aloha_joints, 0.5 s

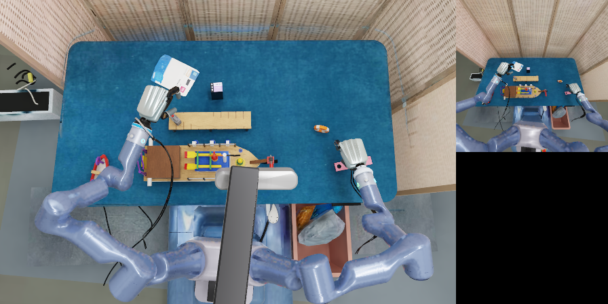R joints 16 -53 12 -93 -83 44 -16, 398 -400 129, -6 21 -98, 93 37 3, 35, tips -34 81 131, -32 138 133, -28 83 92, -42 84 79, -72 98 93. L joints -49 -59 -20 -104 58 55 8, 501 197 331, 19 -65 -74, 87 -23 43, 30, tips 17 81 124, 14 133 126, 15 85 84, 29 85 71, 58 99 87. Camera 167 9 1422, 17 1 -99, 6 -100 0
[-0.849, -1.030, -0.345, -1.819, 1.004, 0.968, 0.132, 0.32, 0.017, 0.081, 0.124, 0.014, 0.133, 0.126, 0.015, 0.085, 0.084, 0.029, 0.085, 0.071, 0.058, 0.099, 0.087, 0.277, -0.921, 0.214, -1.620, -1.443, 0.762, -0.285, 0.39, -0.034, 0.081, 0.131, -0.032, 0.138, 0.133, -0.028, 0.083, 0.092, -0.042, 0.084, 0.079, -0.072, 0.098, 0.093]

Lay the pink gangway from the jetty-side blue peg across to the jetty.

[-0.849, -1.030, -0.345, -1.819, 1.004, 0.968, 0.132, 0.37, 0.017, 0.081, 0.124, 0.014, 0.132, 0.126, 0.015, 0.085, 0.084, 0.029, 0.085, 0.071, 0.058, 0.099, 0.087, 0.236, -1.040, 0.201, -1.447, -1.410, 0.802, -0.400, 0.46, -0.034, 0.082, 0.131, -0.032, 0.138, 0.132, -0.028, 0.083, 0.092, -0.042, 0.084, 0.079, -0.072, 0.097, 0.093]
